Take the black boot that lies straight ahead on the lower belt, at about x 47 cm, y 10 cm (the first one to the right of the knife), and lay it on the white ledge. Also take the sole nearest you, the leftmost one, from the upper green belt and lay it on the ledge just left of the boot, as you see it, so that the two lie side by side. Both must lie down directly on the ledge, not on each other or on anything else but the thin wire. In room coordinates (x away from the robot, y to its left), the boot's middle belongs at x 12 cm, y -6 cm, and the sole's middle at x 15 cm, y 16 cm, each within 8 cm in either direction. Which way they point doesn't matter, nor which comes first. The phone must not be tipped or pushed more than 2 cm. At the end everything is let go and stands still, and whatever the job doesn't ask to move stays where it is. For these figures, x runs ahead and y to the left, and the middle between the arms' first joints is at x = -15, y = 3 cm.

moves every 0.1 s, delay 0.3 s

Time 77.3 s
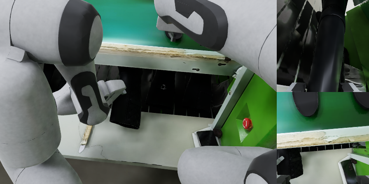C550 R542604385502599513598501480076e554549258 L487680391573546550554416497038e460549319

R506495521503499499500
R506495518503500499500
R505493520504499498500
R505493525504499498500
R506497521
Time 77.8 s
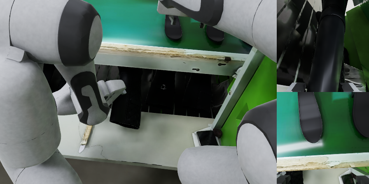C550 R543599398503598521599501483076e554546268 L487680391573546550554416497038e460549319

R506496515502500499500
R505497507
R505499505
R505499507501500500500
R505498509
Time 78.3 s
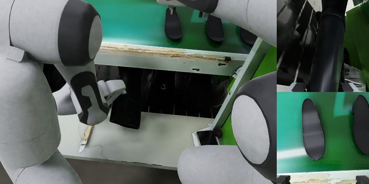C550 R543595408504596527599500485076e554544275 L487680391573546550554416497038e460549319

R505499508501500499500
R505499507
R505499507501500499500
R505499506
R505500503
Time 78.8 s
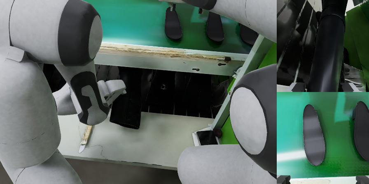C550 R543594412504595530599500486076e554544277 L487680391573546550554416497038e460549319

R505500501
R505501500
R505501500
R505501500
R504501500
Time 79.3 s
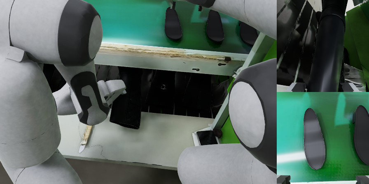C550 R543594414504595531599500486076e554544278 L487680391573546550554416497038e460549319

R503501500
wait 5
L503500495
L506500489500501501490
L512500478500502502490
L516499472
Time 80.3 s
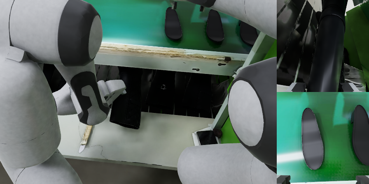C550 R545594414505595530599500485076e554544278 L487680391573546550554416497038e460549319

L512499479
L511500480500501502490
L513501477500502503490
L515500474
L515500474500501502490
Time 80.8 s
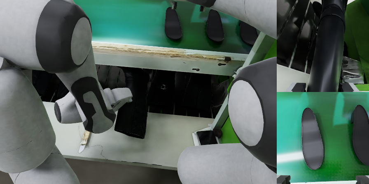C550 R545594414505595530599500485076e554544278 L493680380574547548556417496038e457547313

L514502475500501504490
L516501476499502503490
L516502475499502503490
L515503476500502504490
L515503476500501504490
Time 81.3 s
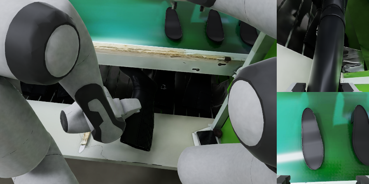C550 R545594414505595530599500485076e554544278 L502681367573552545560420494038e455545308

L517503476500502504490
L515504477500502504490
L515503477499501503490
L512506481499501503490
L508508487
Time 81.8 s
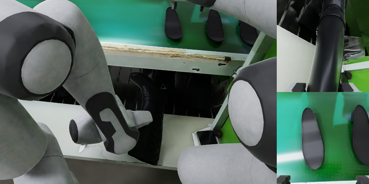C550 R545594414505595530599500485076e554544278 L510682355571557541565424492038e456544304

L508510488500501502490
L506508493
L504508497
L502508499
L502510497
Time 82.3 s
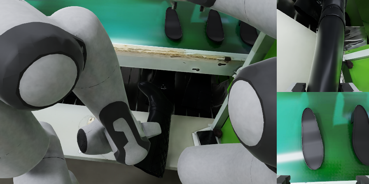C550 R545594414505595530599500485076e554544278 L515685346570560538567427492038e460545303

L503509497
L503507499
L502508499
L501509498
L501507498
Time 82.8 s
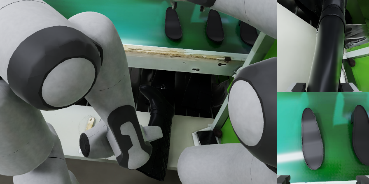C550 R545594414505595530599500485076e554544278 L516689345570560539567427492038e466546305

L501504500
hold
hold
hold
hold
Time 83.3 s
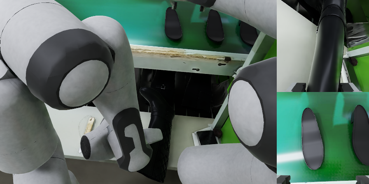C550 R545594414505595530599500485076e554544278 L517691344570560538567427491038e469547306

hold
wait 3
L500502500
L500504500
L500506500
L500506500
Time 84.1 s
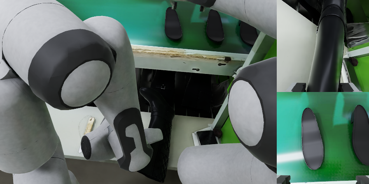C550 R545594414505595530599500485076e554544278 L517691344570560539568427492038e470548307

L500505500
L500505500
L500505500
L500506500
L500500500
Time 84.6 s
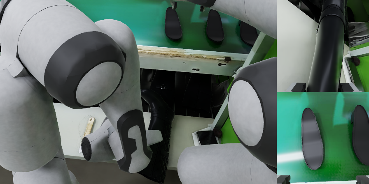C550 R545594414505595530599500485076e554544278 L517694344570560539567427492038e474549308

L500500500500500500490
hold
hold
hold
hold
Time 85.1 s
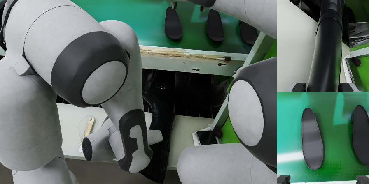C550 R545594414505595530599500485076e554544278 L517695345570560539567426492038e475550309

hold
L498500498
L496500496
L496500495
L496499495
L498499496500500500514
L499500498500500500512
L503501500497500501520
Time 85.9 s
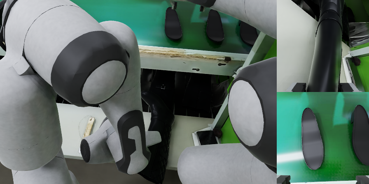C550 R545594414505595530599500485076e554544278 L516695343571559539567426492038e474550309

L505502500493501501508
L505503502491502501511
L501504503491502502506
L497507502491503503511
L499507502491503503508
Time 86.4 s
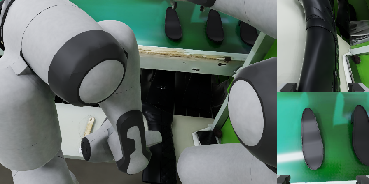C550 R545594414505595530599500485076e554544278 L517695343571561535566425496059e474549310

L496507504491502504510
L494507505491502505507
L493507505491501506508
L493508505492501506500
L493507504493501506500
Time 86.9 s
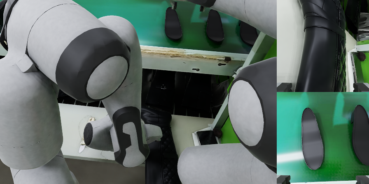C550 R545594414505595530599500485076e554544278 L517697344570568522569428504072e475550311

L491507504494500506500
L488505506496500506500
L487503505497500505500
L485500506498500504500
L486497505499500503500
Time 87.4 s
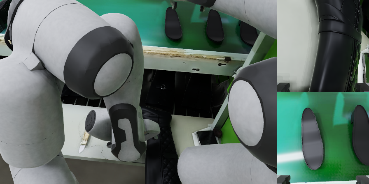C550 R545594414505595530599500485076e554544278 L513700347563576512575436512075e475551313

L488496503
L488492503499500503500
L486489504499500505500
L490491504499500504500
L495497500
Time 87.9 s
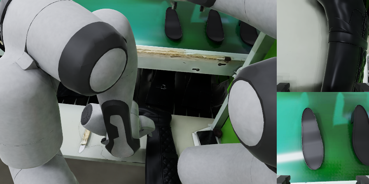C550 R545594414505595530599500485076e554544278 L507699349561579511578439514075e473550313

L498503499
L499503500
L499502500
L498502500
hold
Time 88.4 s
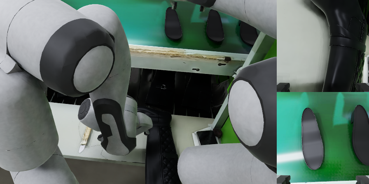C550 R545594414505595530599500485076e554544278 L505696350558581510580441514075e469548311

hold
hold
hold
L500497500501502500492
L500495500502505501492
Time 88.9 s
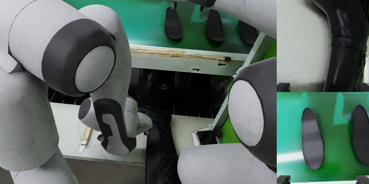C550 R545594414505595530599500485076e554544278 L504696350557581510580442514075e469548311

L500488500503510503484
L500483500504513504495
L501479499504515504483
L500479498504516504500
L501480498504517504486
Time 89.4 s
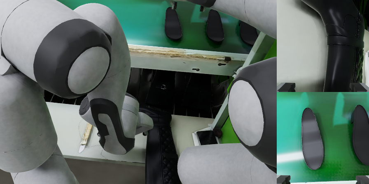C550 R545594414505595530599500485076e554544278 L505693350556583506583444503056e466547309

L501480499505517504500
L504484497504516505490
L508487496504516505500
L513493496505516505491
L515495497505516505495
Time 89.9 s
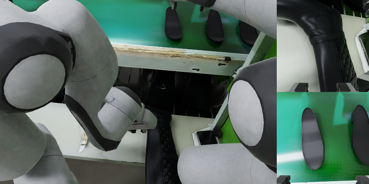C550 R545594414505595530599500485076e554544278 L506683350549587497583452472033e456544301

L517497496505516505492
L517497497504516505500
L516497497505516505491
L516497497505516505495
L517497497505516505495
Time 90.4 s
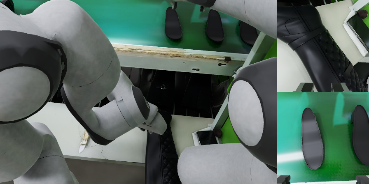C550 R545594414505595530599500485076e554544278 L515680348538592491572464440017e455543298

L517498497504516506500
L517497498504516505492
L516497498504517505495
L516498497505517505500
L518500497505516505500
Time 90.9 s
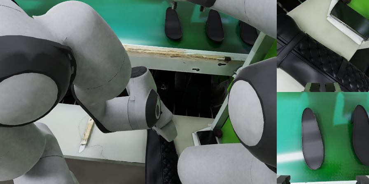C550 R545594414505595530599500485076e554544278 L523678347527596489554475420003e459544299

L521503497505516505500
L521505497505516505500
L522505496505516505500
L522505496504516505500
L521505497504515505500
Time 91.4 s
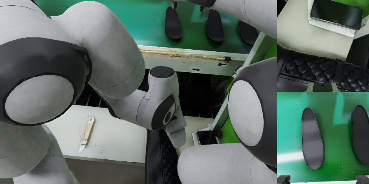C550 R545594414505595530599500485076e554544278 L533678345515598491527487405000e464545300

L518504498504513504500
L513503498503509503500
L509502498502508503500
L509502499502507502500
L508502499502506502500
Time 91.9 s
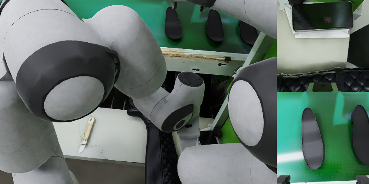C550 R545594414505595530599500485076e554544278 L544681343506600496501496400000e472548304

L507502499502505502500
L506501499501505502500
L506501499501505501500
L506501499501505501500
L504501500501503501500
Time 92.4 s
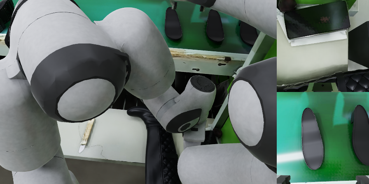C550 R545594414505595530599500485076e554544278 L549682342501600499489499401000e476549304

hold
hold
hold
hold
hold
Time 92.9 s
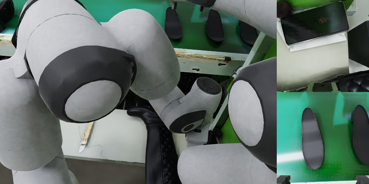C550 R545594414505595530599500485076e554543280 L551682342500600500483500401000e477549304

R498506508499498500500 L491496498500500500506
R497512516498497500500 L483493497
R495519526496495501500 L474488496
R495520530496495501500 L471487497
R494518528496495501500 L472488497500499500500
R494518527496495501500 L473488496
R495519528496495500500 L473488496
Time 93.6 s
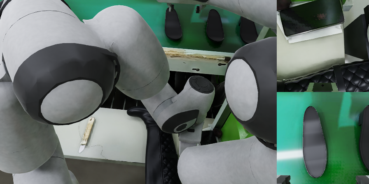C550 R543600420503596527600499491076e554543287 L543679341500600500483500401000e471547302

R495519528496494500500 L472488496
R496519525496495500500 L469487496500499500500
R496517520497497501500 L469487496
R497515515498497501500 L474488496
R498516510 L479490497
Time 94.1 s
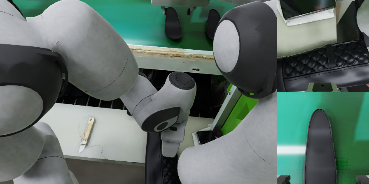C550 R540611434500598520600500500076e555544305 L529673338500600500485500401000e456543295

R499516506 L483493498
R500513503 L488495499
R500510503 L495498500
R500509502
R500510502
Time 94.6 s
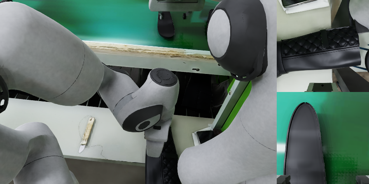C550 R539619440499598518600500503076e555546314 L518668336500600500485500401000e442543288

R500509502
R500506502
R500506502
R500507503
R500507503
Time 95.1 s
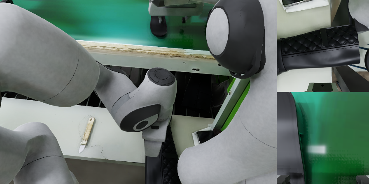C550 R539624441499598518600500504076e556547316 L517668336500600500485500401000e440543287

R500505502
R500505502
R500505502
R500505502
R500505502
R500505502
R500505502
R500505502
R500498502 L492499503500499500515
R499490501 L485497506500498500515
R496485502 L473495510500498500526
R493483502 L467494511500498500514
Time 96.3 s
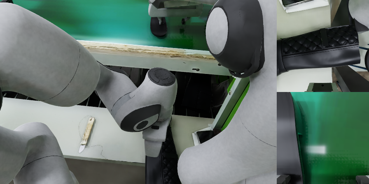C550 R539625441499598518600500504076e555547316 L517668337500600500486500401002e439543286

R492487502 L468495511500498500509
R489494505499499500500 L470495511500498500515
R484499507 L469495512500498500515
R481501509499499499500 L466495513500498500510
R489500506 L478497507
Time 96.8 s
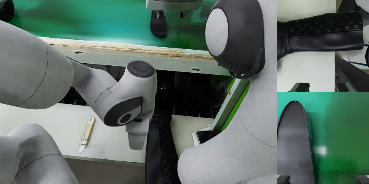C550 R536618442499598518600500504076e555547316 L503666342500600500490500401032e431545280

R492499505499499500500 L479497506500499500515
R490501506 L474496509500498500515
R484503508 L464494513500497499509e429529513
R490502506 L478496506e442526511
R498504503 L479497505500499500514e464521499
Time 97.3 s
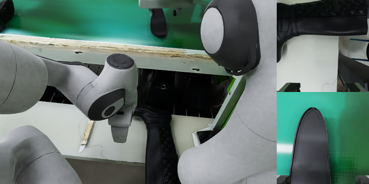C550 R529618445499598518600500506076e554548320 L489664347499600500493500400056e423549274

R502507502 L472497511500498501514
R500511503 L465495514500498500509
R499508503 L478497507
R499507502 L480498505500499500500
R500508502 L475498507500498500500
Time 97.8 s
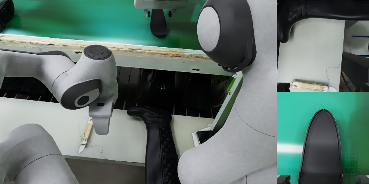C550 R525621447499599517600500506076e553550323 L475662352499600500498500400075e405557273

R500512502 L464495511500497500500
R500509502 L477497506
R500505502 L481498503500499500500
R500504502 L475498504500498500500
R500506502 L463496506
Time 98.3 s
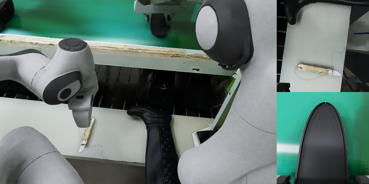C550 R525626447499599517600500506076e553551325 L460660357499600500501500400075e403562263

R500505502 L476497503500499499500
R500502501 L480498501500498499500
L475498503500498500500e497508490
L463497505500497500500
L477498502
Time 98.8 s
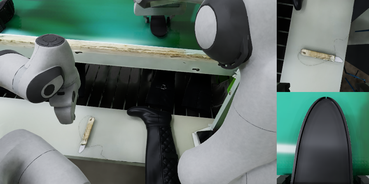C550 R525628448499599517600500506076e553551326 L447658359500600501505501400075e404566254

L480498502499499500500
L474498503499498500500
L462496505
L477499502500499499500
L481499502500498500500
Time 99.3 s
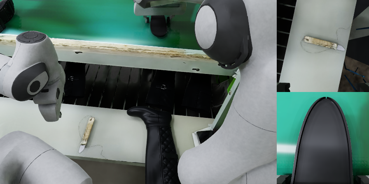C550 R525628448499599517600500506076e553551326 L434657360499600500509500400075e405567250

L475498504
L463497505500497500500
L477499502
L484500502
L484500503499499500500
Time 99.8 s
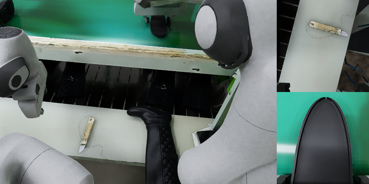C550 R525628448499599517600500506076e553551326 L418655362499600501514501401075e407568248

L478499503
L484499502
L489500501500499500500
L491500501
L493501501
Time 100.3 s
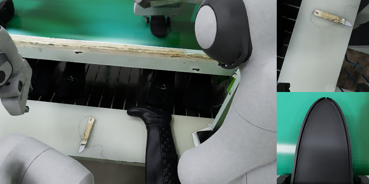C550 R525628448499599517600500506076e553551326 L406654363500600501516501401075e407567249

L494501501
L493501501
L493500501
L494501501500499500500
L496501500
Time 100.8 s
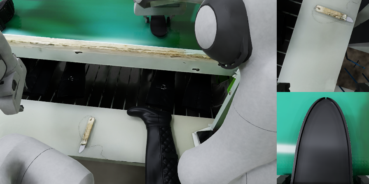C550 R525628448499599517600500506076e553551326 L403654364499600501517501402075e407567249

hold
hold
hold
hold
hold
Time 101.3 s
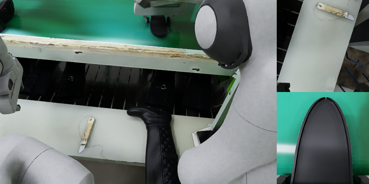C550 R525628448499599517600500506076e553551326 L400653364499600501518501402075e407567249

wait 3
R500498500500499500496
R500496499
R501497499499500500491
R501498499499500500491
R500499499500500500495
R500500500500500500491
R500500500500500500495
R500500500500500500491
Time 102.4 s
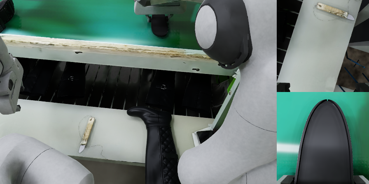C550 R525627448499599516600500507060e553551326 L400654364499600501518501402075e407567249

R500500500500500500495
R500500500500500500495
R500500500500500500495
R500500500500500500506
hold
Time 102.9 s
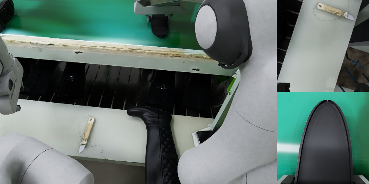C550 R525627448499599516600500507060e553551326 L400654364499600501518501402075e407567249

hold
R499495499
R499491498
R497481494
R496474491
R491473481500501500500
R488477473
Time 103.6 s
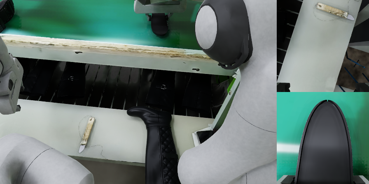C550 R525625448499599516600500507060e553550324 L400654364499600501518501402075e407567249

R486487466500502500500
R487493465501503500500
R489497466
R488498467501502500500
R487497467500503500500
